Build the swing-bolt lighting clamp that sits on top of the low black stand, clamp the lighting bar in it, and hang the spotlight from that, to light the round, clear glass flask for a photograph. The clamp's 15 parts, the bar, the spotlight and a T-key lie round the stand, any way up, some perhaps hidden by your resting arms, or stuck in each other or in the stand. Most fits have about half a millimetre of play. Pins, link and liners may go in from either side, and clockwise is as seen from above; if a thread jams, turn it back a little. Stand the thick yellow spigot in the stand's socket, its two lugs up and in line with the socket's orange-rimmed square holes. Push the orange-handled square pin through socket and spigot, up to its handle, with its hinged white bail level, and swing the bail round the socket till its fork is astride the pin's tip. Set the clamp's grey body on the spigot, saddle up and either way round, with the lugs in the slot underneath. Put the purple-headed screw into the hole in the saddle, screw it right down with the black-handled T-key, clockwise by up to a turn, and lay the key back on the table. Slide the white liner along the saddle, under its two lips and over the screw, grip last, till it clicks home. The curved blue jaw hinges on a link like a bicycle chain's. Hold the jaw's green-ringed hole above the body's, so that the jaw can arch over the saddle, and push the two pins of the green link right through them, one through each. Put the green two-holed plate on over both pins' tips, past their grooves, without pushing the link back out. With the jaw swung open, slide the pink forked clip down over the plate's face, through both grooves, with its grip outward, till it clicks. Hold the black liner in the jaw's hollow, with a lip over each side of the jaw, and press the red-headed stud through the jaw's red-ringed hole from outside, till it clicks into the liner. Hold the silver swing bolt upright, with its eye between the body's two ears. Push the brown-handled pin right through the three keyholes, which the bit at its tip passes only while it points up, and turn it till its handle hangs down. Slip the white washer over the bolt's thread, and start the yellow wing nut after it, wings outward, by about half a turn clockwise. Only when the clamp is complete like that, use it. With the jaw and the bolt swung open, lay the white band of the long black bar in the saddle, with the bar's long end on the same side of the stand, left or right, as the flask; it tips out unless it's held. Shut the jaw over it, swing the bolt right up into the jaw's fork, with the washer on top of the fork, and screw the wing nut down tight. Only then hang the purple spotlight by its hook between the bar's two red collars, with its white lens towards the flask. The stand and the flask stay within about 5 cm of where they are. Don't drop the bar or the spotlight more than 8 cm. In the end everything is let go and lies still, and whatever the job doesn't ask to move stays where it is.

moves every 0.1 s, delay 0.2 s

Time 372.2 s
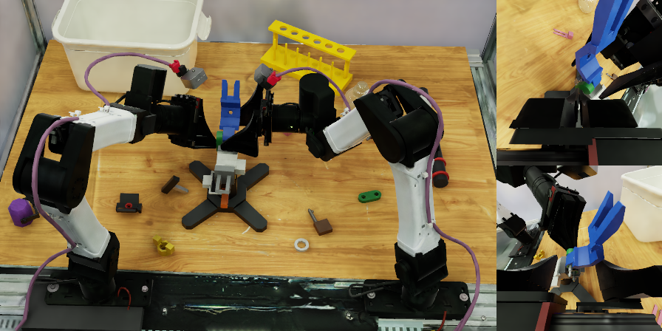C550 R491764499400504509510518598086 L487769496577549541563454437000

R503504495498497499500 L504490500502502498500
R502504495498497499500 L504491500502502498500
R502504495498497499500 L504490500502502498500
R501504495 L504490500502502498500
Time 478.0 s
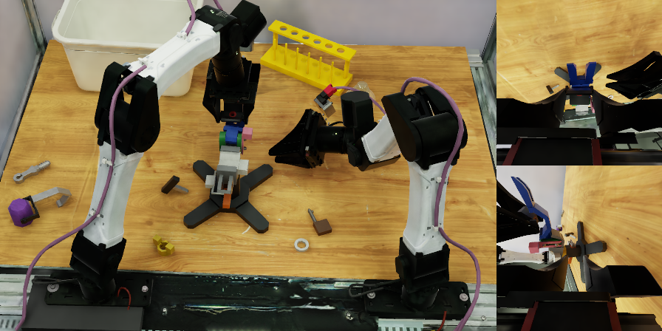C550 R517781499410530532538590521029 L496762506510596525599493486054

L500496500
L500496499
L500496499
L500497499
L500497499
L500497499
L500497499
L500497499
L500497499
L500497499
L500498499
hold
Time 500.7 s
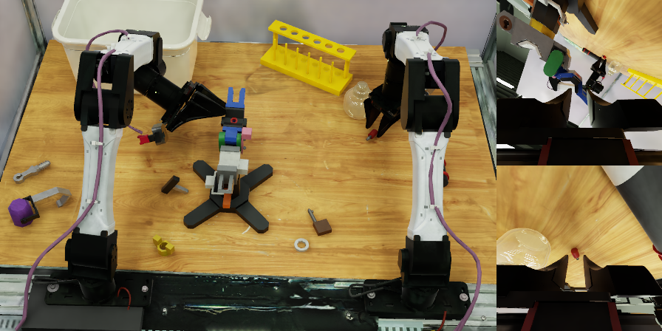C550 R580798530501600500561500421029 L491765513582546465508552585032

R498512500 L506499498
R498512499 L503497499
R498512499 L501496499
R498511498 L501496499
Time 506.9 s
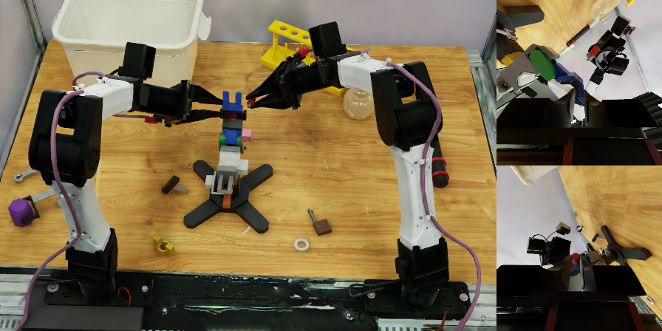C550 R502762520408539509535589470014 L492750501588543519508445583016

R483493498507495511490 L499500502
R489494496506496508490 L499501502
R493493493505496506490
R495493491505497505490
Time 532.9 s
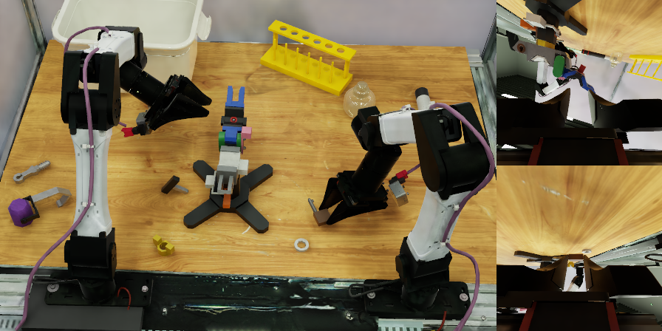C550 R546793466468594487534499406030 L480763512579556475516522596038

R523495524516491478490 L479515489527518505500
R524494528518490478490 L478513490528519505500
R523494530520490477490 L477513490528520505500
R523492532521489477490 L475511490528521505500
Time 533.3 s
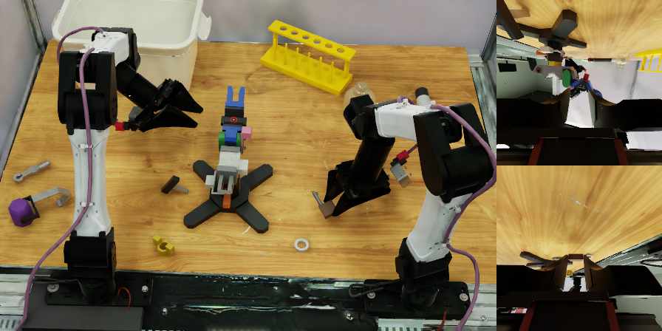C550 R551793471488599496542502409030 L474769509572565475533500595038

R523491535522489477490 L475510490528521506500
R523490539523489477490 L473510490527522506500
R523489542524489477490 L473511491526522506500
R522487543525489477490 L472511493526523506500
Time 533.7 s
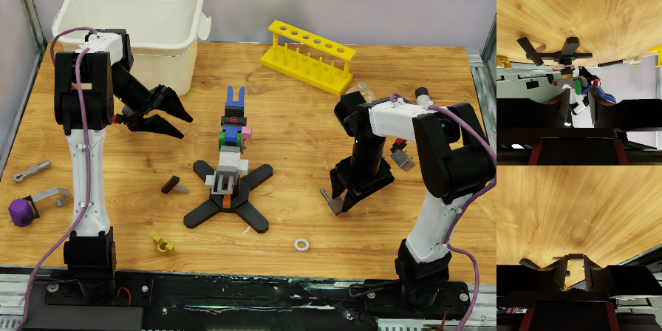C550 R556794475505600507550504414030 L468772507565572476548485587038

R522486544526490477490 L471512493525523507500
R522486544526490477490 L470512493524524507500
R522486543525490477490 L469511494524524508500
R524487540525490476490 L467510495523525508500
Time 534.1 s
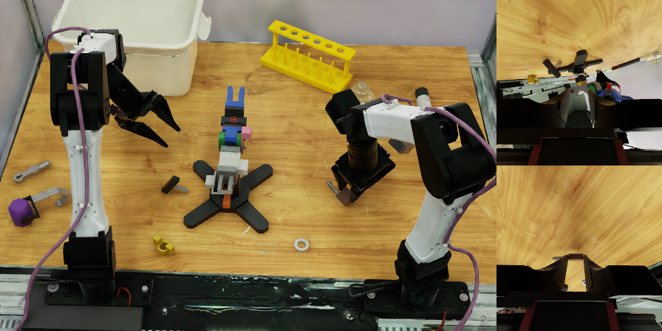C550 R560793483520595525560508420030 L460777505557579478565473571038

R524486539524490476490 L466510496523525508500
R524485540525490476490 L465510497522526508500
R523483542526491476490 L465510497521527508500
R522481543526491476490 L464509498520527509500
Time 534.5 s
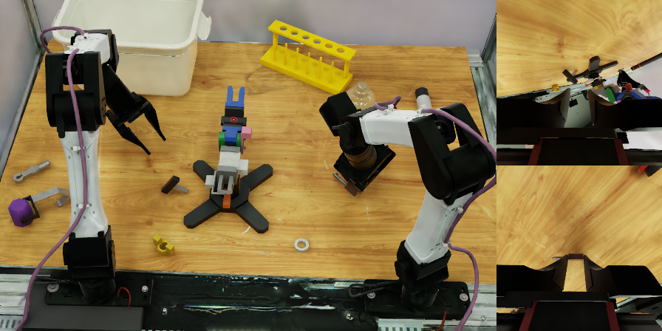C550 R566794490533585542570508429030 L451780503548585480580467551038

R521479543527491476490 L463508498520528509500
R521477544527492476490 L462507499519528510500
R521477544527492476490 L461506500518528510500
R520476544527493476490 L461505501517529510500
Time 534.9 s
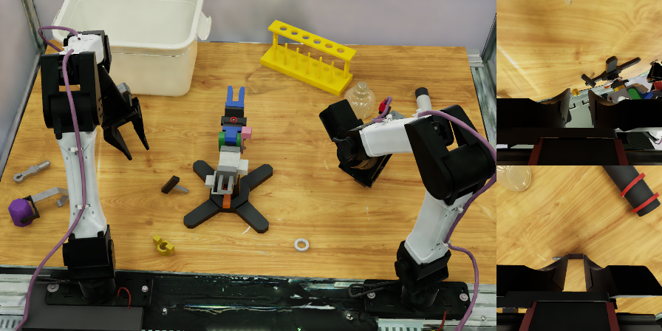C550 R571794497541569559579505438030 L442784501538590481591467525038

R520476543527493476490 L460505502516529510500
R515475535523497482490 L459504502515529510500
R511474528518500488490 L459502502514529511500
R509474520514503493490 L459500503513530511500
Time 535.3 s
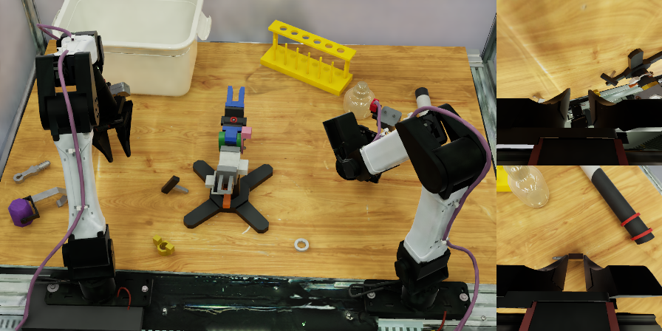C550 R574794505544550574586499449030 L432786501528595483596472498038

R509477515511504496490 L459499503512530512500
R509482511509505496490 L459498504511530512500
R509485508507505497490 L458497504510530512500
R508487507506505498490 L457496505508530512500
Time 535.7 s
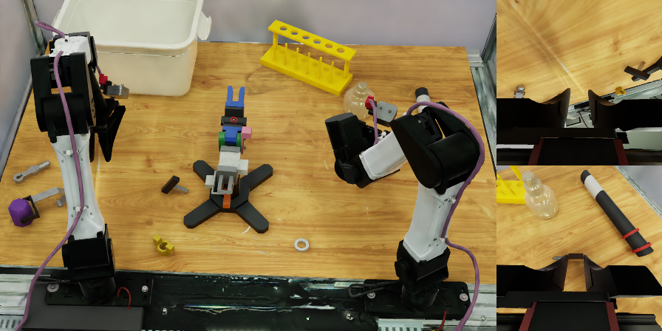C550 R575790509545543578587499450030 L420788501515598484593481468038

R506491505504503499490 L457494505507530512500
R503494504503502500490 L458493505506530512500
R500497502 L459491504505530513500
R498498501 L470491504505523510500
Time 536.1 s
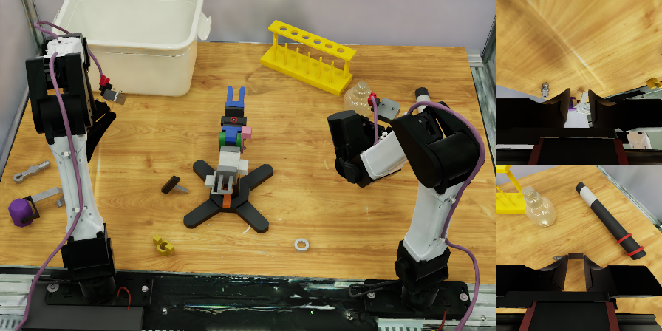C550 R577788510549539578585499447030 L410788501504599485584488447038

R498500501 L472490504504521510500
R498501500 L475490505504519509500
R498500500 L475491504503519509500
R498500500 L480492503503514508500
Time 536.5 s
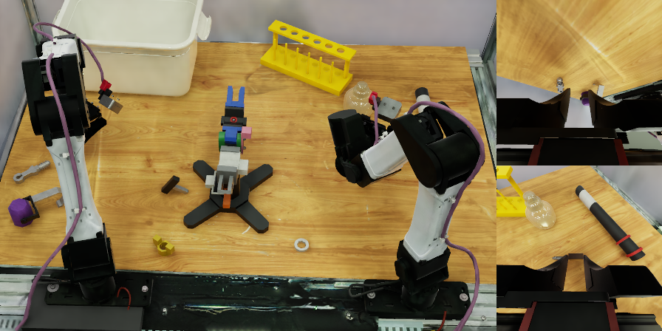C550 R577788510549538578585500447030 L403787502495599485572493430038

R498500500 L483494503503512507500
R498501500 L486497503503509506500
R498501500 L486499502503508505500
R498500500 L486500502504508505500
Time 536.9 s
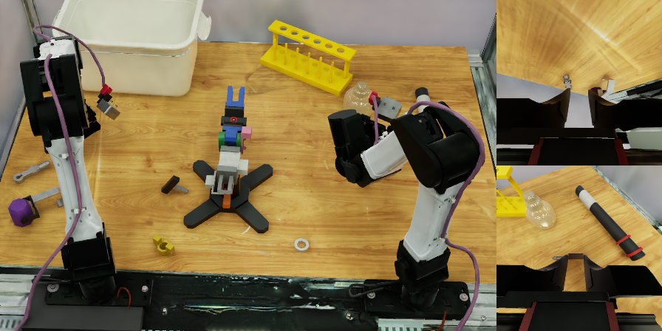C550 R577788510549538578585500447030 L399787502490598485563494422038

R498500500 L487500502504507505500
L487500503504507506500
L490497504504506505500
L492496504504504505500
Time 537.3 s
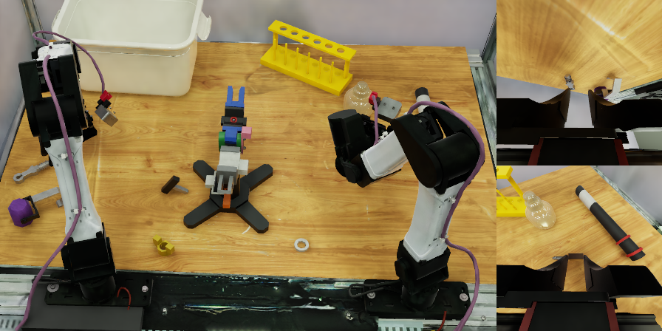C550 R577788510549538578585500447030 L396789501487598484558494419038

L494495503504502504500
L495495502504501503500
L495495501504501503500
L496495501504501503500
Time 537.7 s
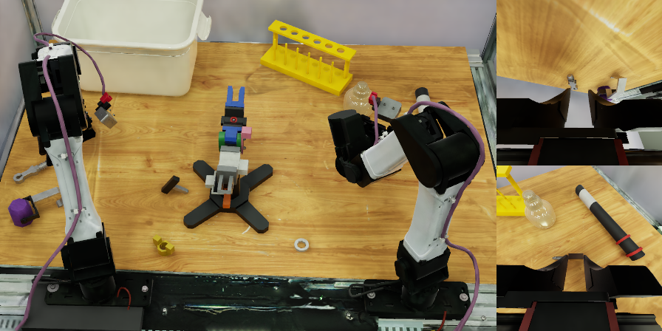C550 R577788510549538578585499447030 L395789502486598485556496417038

L496494501504501503500
L497494503503500502500
L498497503
hold
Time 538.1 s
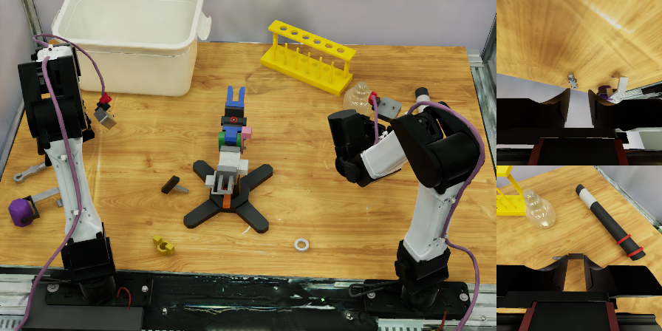C550 R577788510549539578585500447030 L394788502483598488555499417038

hold
hold
hold
R500506501 L496506503500498500500
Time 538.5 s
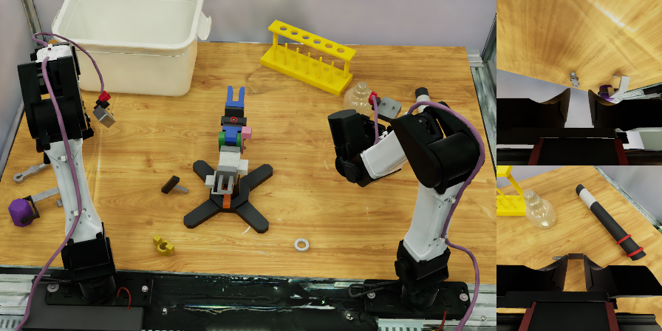C550 R577788510549539578585500447030 L394787502483598489555500417038

R500512501 L492511505500496500500
R500515501500499500490 L488515508500494500500
R500518500 L487520509500493500500
R500515498 L491517509500494500500
R501514497 L495516507500496501500
R502514495 L498514506501497501500
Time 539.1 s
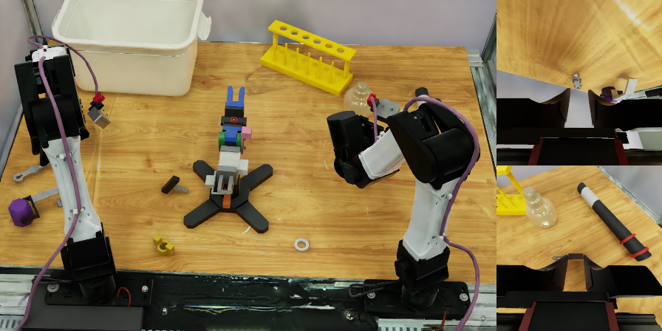C550 R576790511548538579585501448030 L390792503483598487559499419038

R503515495 L499514506
R503515494497500499490 L500513504
R503513494497500499490 L501515501
R503512494 L501517498
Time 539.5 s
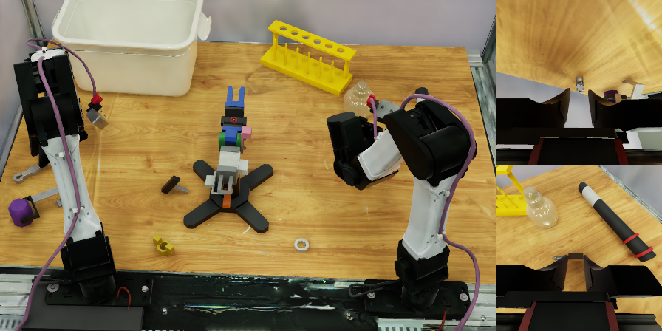C550 R576791512548538579585502448030 L389793505482598490559502419038

R503511494 L501520497497498499500
R503511494 L501521495497498499500
R503511494 L502519494497498499500
R503511494 L502516494497498499500
